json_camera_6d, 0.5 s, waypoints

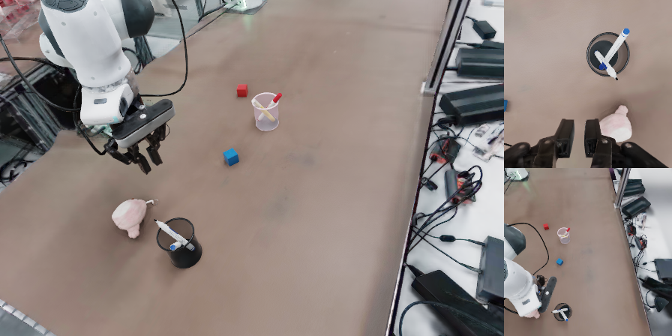R -227 -12 739, 9 64 76, -67 60 -43, 12. Camera 751, -11 -66 -74
{"arm": {"position": [-0.227, -0.012, 0.739], "rotation": [0.733, 0.473, -0.488, -0.674, 0.601, -0.430], "gripper": 0.012}}

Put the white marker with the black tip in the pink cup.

{"arm": {"position": [-0.214, 0.063, 0.725], "rotation": [0.931, 0.197, -0.309, -0.351, 0.719, -0.599], "gripper": 0.021}}
